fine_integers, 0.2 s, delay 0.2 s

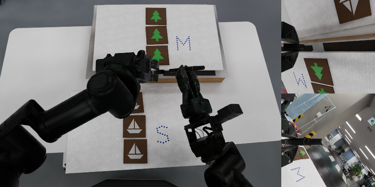R 500 -159 234, 98 21 0, 17 -80 -57, 15. L 527 -79 153, 33 -45 -83, 93 -2 37, 16. Camera 168 -16 867, 36 0 -93, 1 -100 1
49960,-15910,23384,-18623,3765,-17397,1484,52729,-7881,15341,19036,17003,-811,1588

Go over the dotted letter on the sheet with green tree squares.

49890,-15509,22895,-18508,3817,-17414,0,52220,-8557,15718,18787,17080,-1139,0
